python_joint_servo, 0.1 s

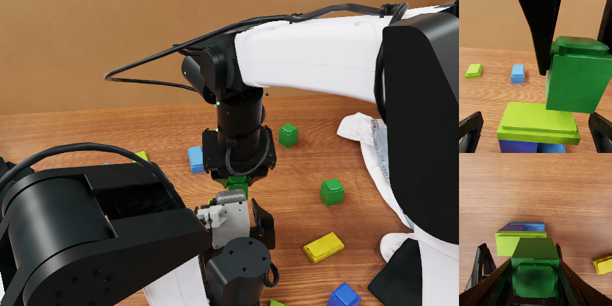R joints 30 109 89 -61 4 30, 349 -61 120, 16 2 -99, 0 -100 -2, 30. L joints -60 133 44 80 -62 -10, 337 -39 66, 100 4 -7, 5 -100 5, 93. Camera -56 -36 543, 75 -3 -66, -6 -100 -3
right.servo_j([0.523, 1.900, 1.557, -1.065, 0.071, 0.517])
right.gripper.move(0.030)
left.servo_j([-1.050, 2.313, 0.772, 1.392, -1.088, -0.181])
left.gripper.move(0.093)

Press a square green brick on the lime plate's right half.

right.gripper.move(0.019)
left.servo_j([-1.048, 2.353, 0.778, 1.408, -1.062, -0.137])
